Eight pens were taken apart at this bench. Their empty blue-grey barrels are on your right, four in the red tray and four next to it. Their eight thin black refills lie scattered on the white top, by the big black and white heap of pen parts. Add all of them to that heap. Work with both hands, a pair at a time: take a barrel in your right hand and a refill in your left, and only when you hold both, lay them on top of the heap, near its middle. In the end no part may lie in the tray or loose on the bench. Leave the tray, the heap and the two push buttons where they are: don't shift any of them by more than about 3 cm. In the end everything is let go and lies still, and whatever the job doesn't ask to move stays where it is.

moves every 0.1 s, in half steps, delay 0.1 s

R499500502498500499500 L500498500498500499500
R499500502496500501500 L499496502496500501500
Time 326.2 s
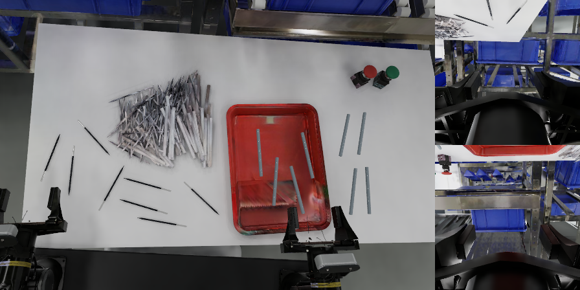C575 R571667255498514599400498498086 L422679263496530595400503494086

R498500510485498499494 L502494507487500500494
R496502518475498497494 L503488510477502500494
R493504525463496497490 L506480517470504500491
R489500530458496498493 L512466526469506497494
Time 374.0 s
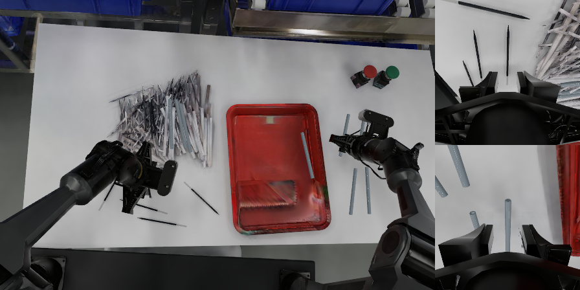C575 R615704300511594532404501529038 L481702270520598494522501598030

R508496503 L500514489491498501500
R508496503 L499510491493500502500
R507496505 L498506493
R505496504 L496506494
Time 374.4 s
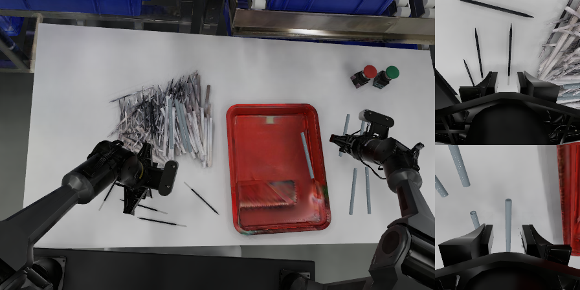C575 R615704300511594532404501529038 L481703270520598492521503598030

R505496504 L496506494
R505496504 L496506494
R505496504 L496506494
R505496504 L498506495
R506496502 L498506495
R504496501 L497502497
hold
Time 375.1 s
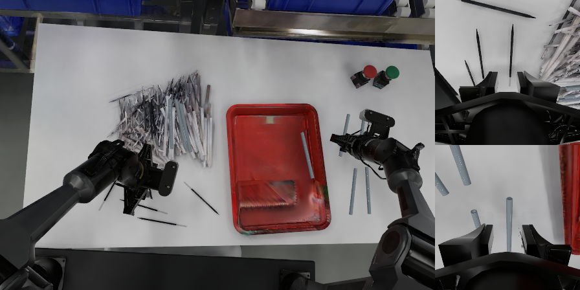C575 R616704300511594533404501529038 L481704269520598491522505597030

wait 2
R501504504 L500508500502500501500
R502512505 L501514503
R502524511499500502500 L504526508506500500500
R503534514 L506534513511500500500
R504534512499500502487 L508534514511502500493
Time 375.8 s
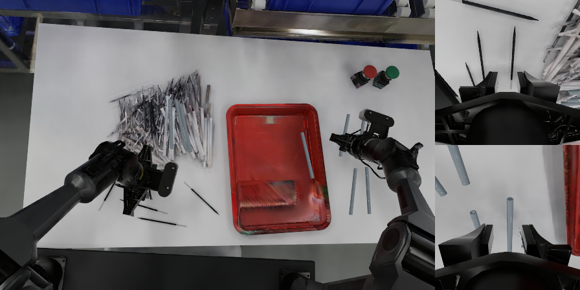C575 R616707302511594533405501530038 L481707269519598492522504598030

R503530510499500502487 L507530511509502499493
R501524504500500500493 L504526506507502498500
R500520500 L501524503
R499518497 L500522500
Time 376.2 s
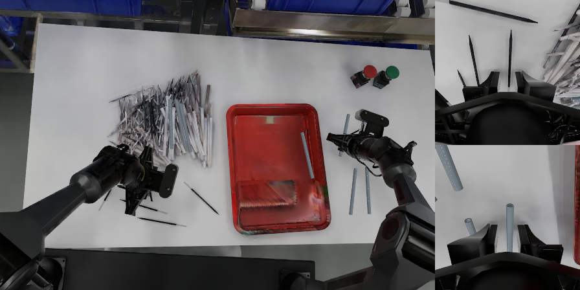C575 R617711303511594533405500530026 L481711269519598494522502597024

R495520492 L499520497
R493516489 L499516497
R491516488 L499514497
R492516486495498502474 L498514499501500503477
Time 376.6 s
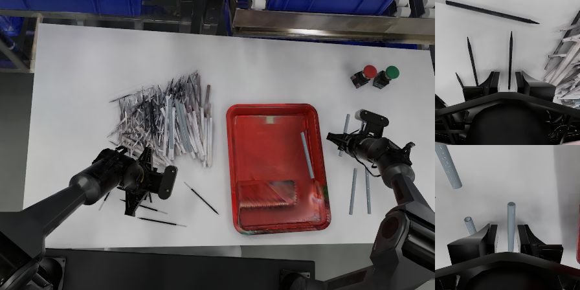C575 R617711303512593535405501530025 L481712269520598495522500597023

R492516486495498502474 L499514497501500503477
R490516486494498504488 L496514494499500504490
R490516486494500504493 L496512492
R490516486494500504493 L496512494
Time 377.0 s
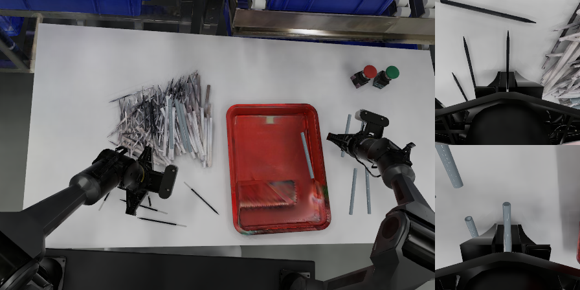C575 R618711304512593535404501529008 L481712270521598497522498598002

R490516486494500504493 L494512494
R490516486494500504493 L496512494
R488516485494500504493 L496512494
R491508490494500504493 L499504497
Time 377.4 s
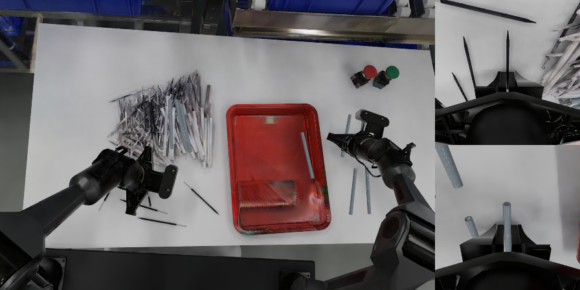C575 R618711304512593535405501530008 L481712270521598497522498598002

R493500495495500502493 L503496503
R491470495495500502493 L502466505
R489442494495498502493 L504436508501502503499
R481428495 L502422518
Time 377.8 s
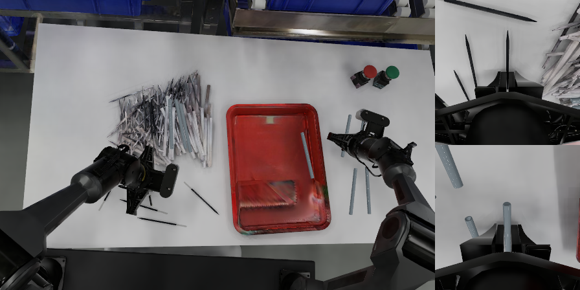C575 R617709303511593534405500530008 L482709270519598494522502598002

R474426497 L501418526505502498499
R472450496 L499442527
R472474494 L496464524
R481490495 L496482518
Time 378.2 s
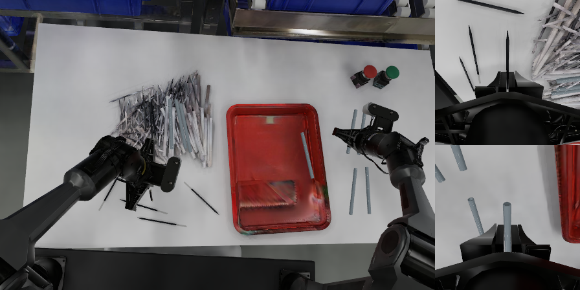C575 R615700304511593534405500530008 L482700272520598494523502597002

R487494495 L497488514
R489496494 L500488513506500500499
R491496495 L500488513506500500499
R491496495 L500490513
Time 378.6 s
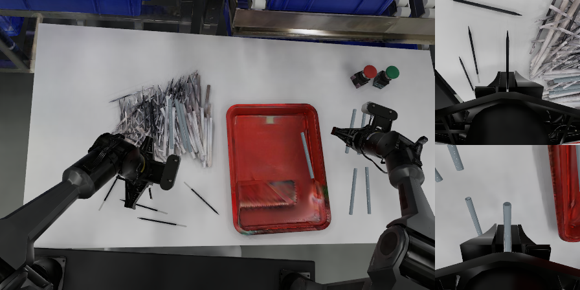C575 R614700304511593534405500530008 L482700273520598494523502597002

R491496495 L498490510
R491496495 L498490510
R491496495 L500490511
R493498495 L500490511
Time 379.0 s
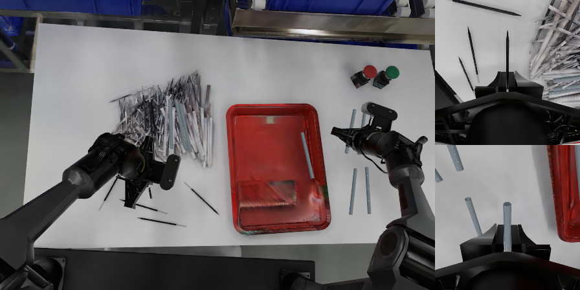C575 R614699304511593534405500530008 L482700273520598494523502597002

R495498496 L500490511
L498490510
L498490510
L499492508
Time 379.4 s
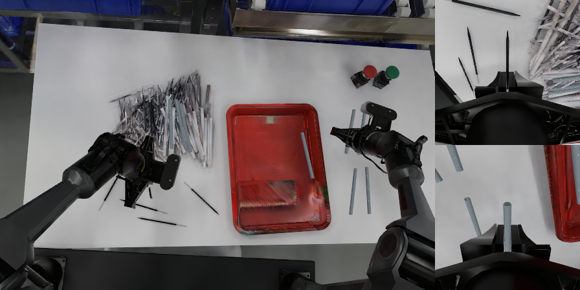C575 R614699303511594534404500529008 L482699273520598494523501597002

L502492507
L502492507
L499490508
R492502497499498502493 L496488511504496499499
R484502496 L491486512503494499499
R452502497499490502493 L481480523502478501499
R422500497499486504493 L471474532502462501499
R386500499499482504493 L467470539502442501499
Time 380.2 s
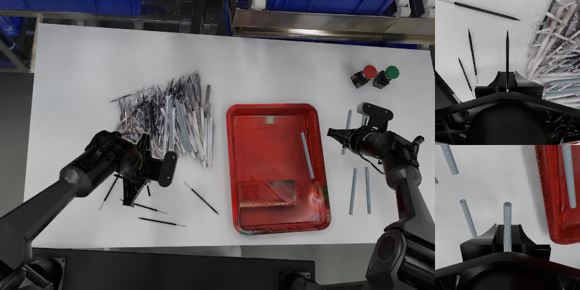C575 R608699302509594533403500525008 L480698275519598495514502599002

R363498501501484504493 L466472541502430501499
R349498500500488506493 L469474540503422499499
R348498502502492507493 L469478540503420499499
R350498503502496507493 L471480538503418497499
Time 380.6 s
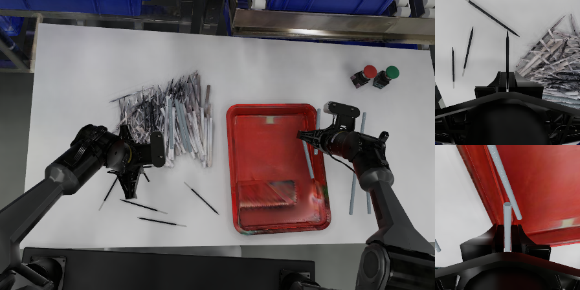C575 R583698302503595532401498516008 L474695280518598501474504597002

R353500502502500507493 L469484538503418497499
R353500502504502508493 L471484538504418495499
R351500501504502508493 L471486538506418496499
R350498503504498508493 L471486538506418494499
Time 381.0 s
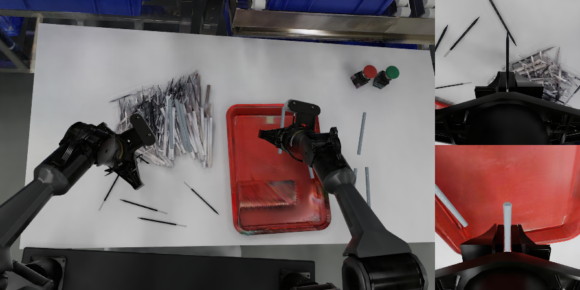C575 R558697301500594533401494515008 L470693284516598507435505575002

R350496507504496508493 L470486540507418492499
R350500507502490507493 L470486542508420490499
R350504503501486504493 L469486544510420491499
R350506503499478502493 L463486548510420491499
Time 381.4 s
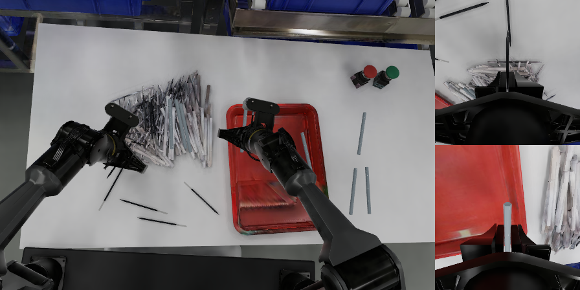C575 R532695301494593535401489510008 L465692287514598513408508539002

R349504505500472500493 L460486551510420491499
R362506505501470498493 L446486561512430491499
R373506505503472499493 L438486571513440494499
R401510504503478499493 L442492571514460497499
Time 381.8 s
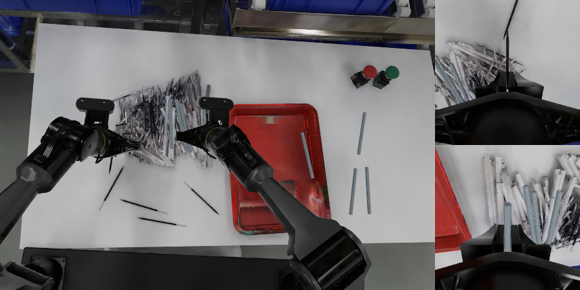C575 R509696301488593534401489495008 L457691293510598518401511498002

R424510504503482499493 L451500563513474500499
R456508505503488499493 L470506547512488502499
R476506506503494499493 L483504536510494502499
R490502505 L492498529510500502499
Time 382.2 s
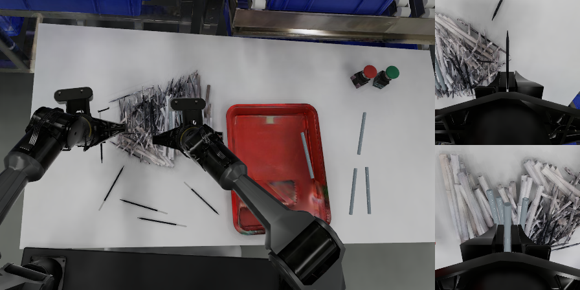C575 R499699301486593533401489488008 L452693298508598520402511486002

R495498507 L495496526510500502499
R497494508 L497494525512502502499
R499494508 L497494525512502502499
R499494508 L497494525512502502499
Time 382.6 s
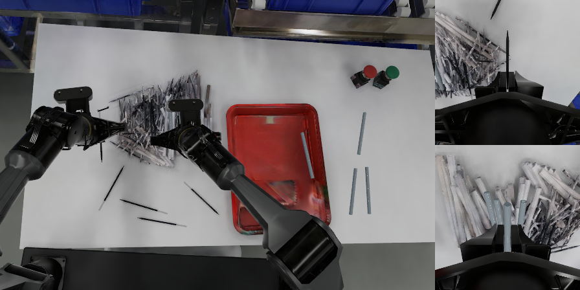C575 R499699301486593533401489488008 L452693298508598521402511486002

R499494508 L496494522510500502499
R499494508 L496494522510500502499
R499494508 L496494522510502502499
R499494508 L496494522510502502499
R500496506 L496494522510502502499
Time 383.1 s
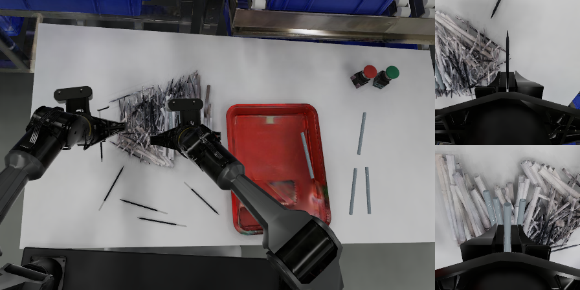C575 R498699301486593533401489488008 L452693298508597521402511486002

R501498504 L496494522510502502499
L496494522510502502499
L499494521510502502499
L499494521510502502499
L499494521510502502499
R508502501 L505490534510502502499
R513502498498502499493 L511488545510500502499
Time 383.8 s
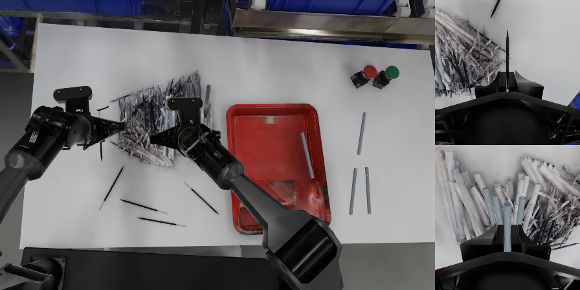C575 R498698301486593534401489488008 L452693299508597521402511486002

R532504501498504499493 L546488568511496500499
R547506500498508499493 L576488583509492499499
R528506500497504501493 L605498585507492498499
R497504501 L616506579507494498499
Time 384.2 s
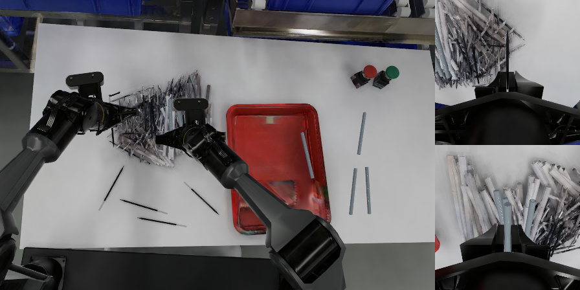C575 R503700301488594532401491491008 L462693311508597524402513483002

R474498501501496504493 L605514557507502498499
R461498501501494504493 L592518540509510499499
R467500498501494503493 L561508524508510501499
R477502494 L537496520510508502499
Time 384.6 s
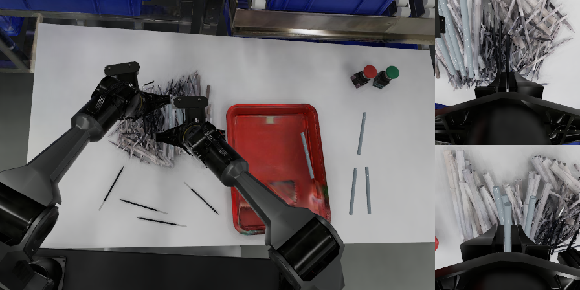C575 R500700303487593533401490489008 L477700317509597523402513485002

R488504491 L519482518511504500499
R493502495 L509476516511502500499
R495502496497500501515 L505474515511502498516
R497502497497500501515 L504476512511502500516
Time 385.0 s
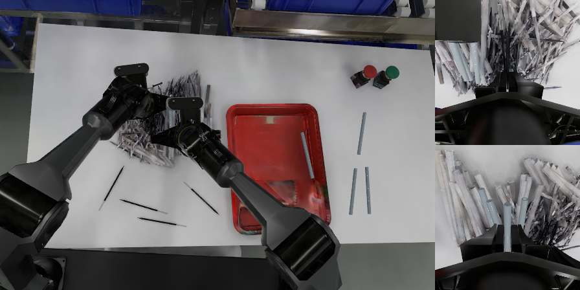C575 R499700302486593533401490488010 L479701317509597523402512485006

R502496494497500501511 L504472512511504500511
R508490495 L504470512511504500500
R546484496497508501500 L499460502511504500500
R584476497498516499500 L495450492509502499500
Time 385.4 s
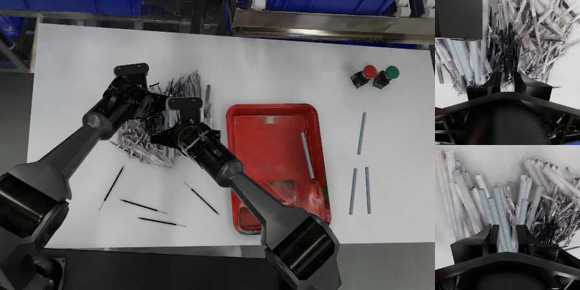C575 R500699302486594532401490488021 L479701317509597523402512485017

R628478498498524499500 L488448474509504499500
R652484498498528499500 L480448461508506501500
R662492499499522497500 L477458451508512503505
R661496501499514497500 L478466449509520505505
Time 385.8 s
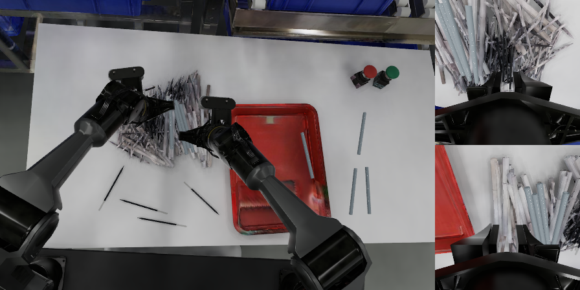C575 R523696301493594532400492502021 L476696311508597522402512486019

R659500501499504496510 L478472449510528508510
R658502500499500496510 L480476450510534508508
R656506497499494496511 L480480455512540509512
R656508497499492496506 L480484456512542509508
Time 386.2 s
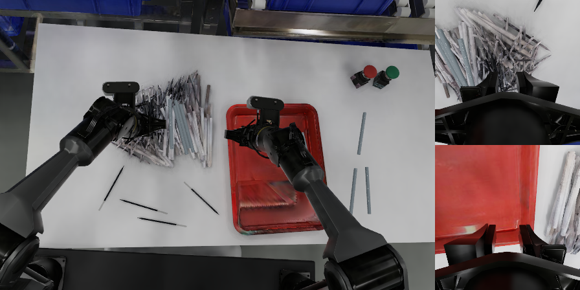C575 R550695302496595532400495504033 L471695301507598520400507501032

R654510497499492496506 L482490457512542509508
R654512499499492496500 L482492455509542510500
R654514499501496496500 L480496455509542510500
R652516498 L479498452509540510500
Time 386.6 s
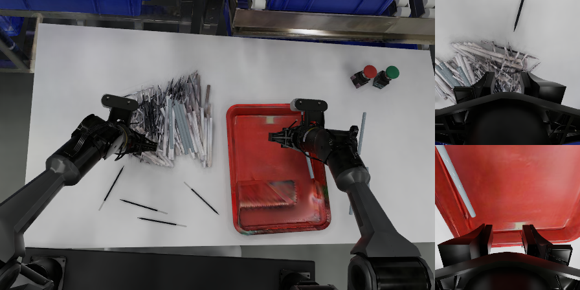C575 R576694302498595532400498499039 L467695292507598519403502523040

R652520498500506500500 L479504452508534507500
R653522500500512500500 L479508452507530505500
R651526500499522502500 L479514452508522503500
R650528497501530504500 L479518452506516502500
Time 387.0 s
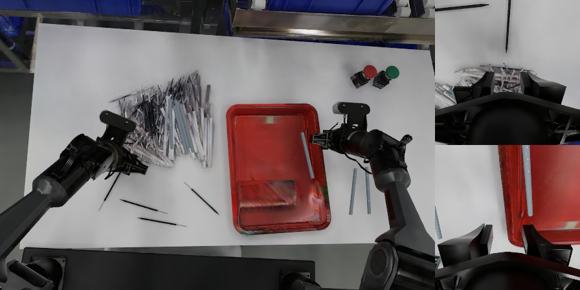C575 R603696302502594534400501504039 L463697283507598518407499537040

R637532497500532506500 L483524458506510500500
R626536499500532506500 L487528465506508500500
R594536500500526506500 L492526480506506500500
R566538499500520506500 L497524490504506499500
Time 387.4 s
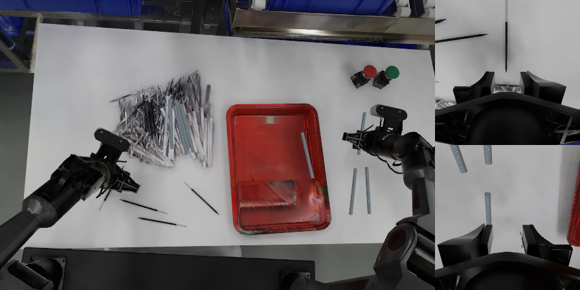C575 R625700302508594533402501521039 L460701275507598518408499540040

R534530500502514507500 L500516500504504499500
R516522502502510505500 L501510503504504499500
R505510504503506503500 L501506504504504501500
R502504507505504504500 L501504504
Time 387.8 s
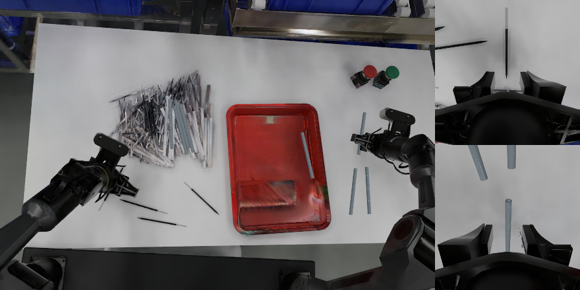C575 R629704301508595531403500524039 L459703274507598518409499540040

R500502506505504504500 L501504504
R500504506505504504500 L501504504
R498504506503506503500 L501504504
R498504506503506503500 L501504504
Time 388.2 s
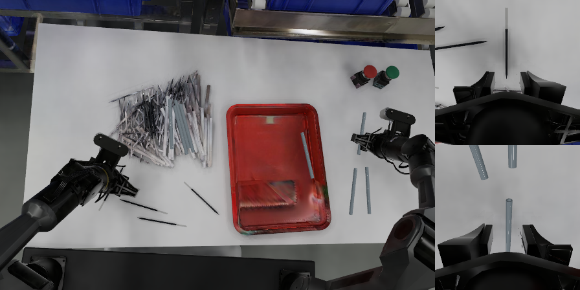C575 R630704302508594532403500524039 L459703274507598518409499540040

R498504506503506503500 L501504504
R498504506503504503500 L501504504
R498504506503504503500 L501504503
R498504506503504503500 L502504501
R498504506503504503500
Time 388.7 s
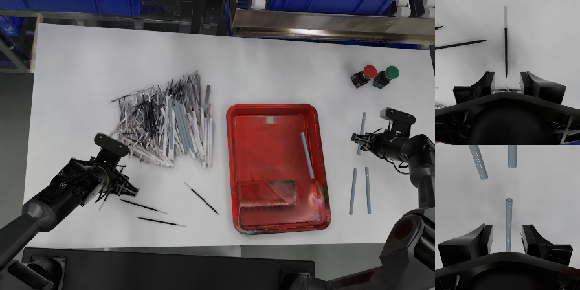C575 R630704302508594532403500525039 L460703275508598520409499542040

R498504506503504503500
R498504506503504503500
R498502506503504503500
R498502506503504503500
R499502504503504503500
R499502504503504503500
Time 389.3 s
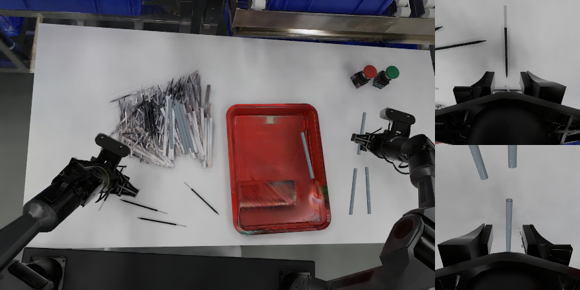C575 R630704302508594532403500525039 L460703275507598520409498542040

R499502504503504503500
R499502504503504503500
R499508508503504503500 L500508500
R501516509 L500516500
R503526514 L500526500498498499500
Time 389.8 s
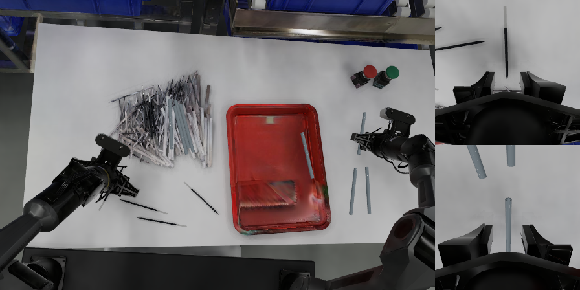C575 R630705302508594532403499526039 L460704275507598519409498542040

R506530519504504499500 L503534499
R506528519504502499485 L502532501498498499483
R503526516503502499485 L502528501499498497483
R497522508502500501492 L501524498499498497491
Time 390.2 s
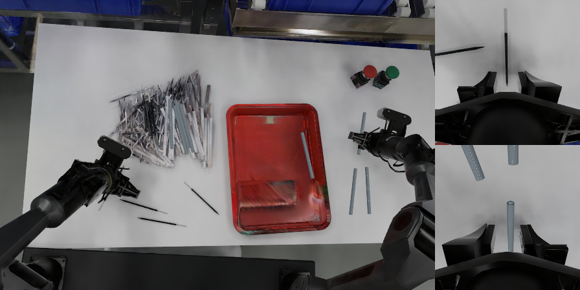C575 R631711304508594533404499528025 L460710274507598518409499542024

R494520504 L497520497
R494518500 L496518494
R489522494 L495516492
R486522491 L495516492
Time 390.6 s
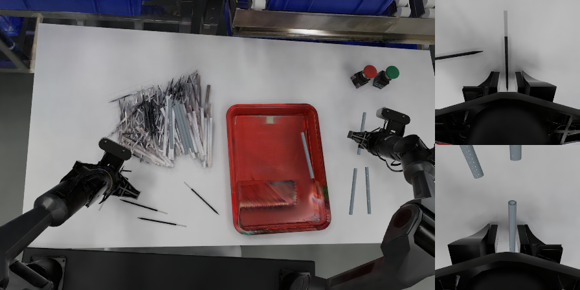C575 R632711306510593536404499528025 L460712274508598519409499542024

R484522490 L494514494
R485522488495500502475 L494514494497498501477
R485522488495500502475 L496514494496498501477
R485522488494500504489 L497514490496498501490
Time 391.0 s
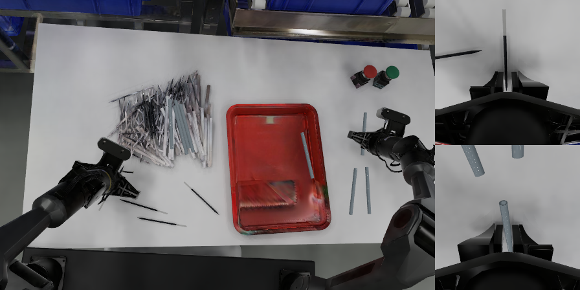C575 R632711306511592537404500528008 L459712275508598520409499543003

R483522488494498504493 L496514488496498501500
R484522486494498506493 L496516488494496500500
R484522486492498504493 L496516488494496500500
R484522486494498504493 L496516488496496501499
R483522488494500506493 L496514488496496501499
R486512491494498506493 L500502494496496501499
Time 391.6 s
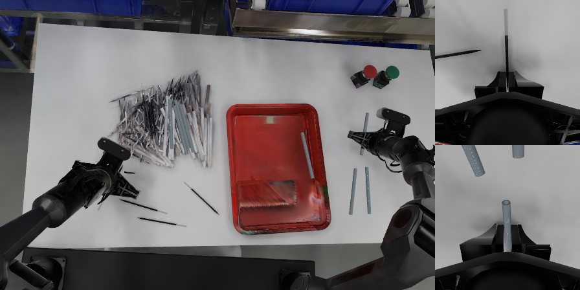C575 R632711306511592537404500528008 L459712275508598520409499542003

R489504494494498504493 L504490499
R485476495494498504493 L513450524
R482446496494498504493 L523410547
R476430496496498505493 L533408574501498498499
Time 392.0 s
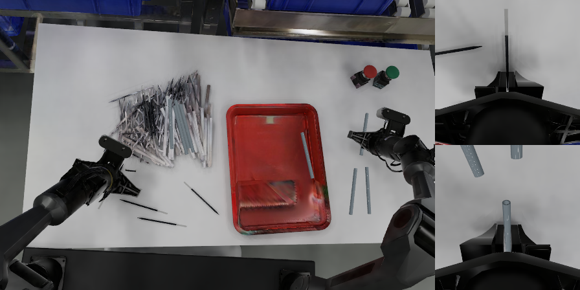C575 R632710305509593535404499528008 L461707278507598519409498542003

R470422500 L535426585
R470446500 L524458564
R473470499 L513480539
R480486497 L505488517
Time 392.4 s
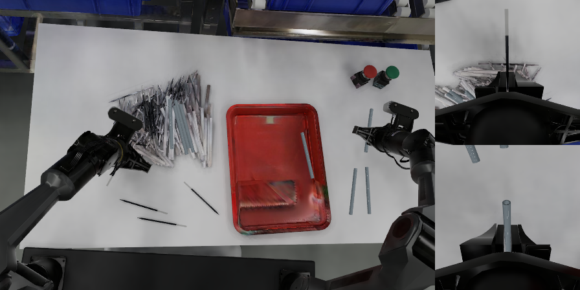C575 R629701306509593535404498528008 L466699289507598520409498542003

R487492495 L502488507
R489494494 L501488503
R489496494 L499486502
R489496494 L499486502
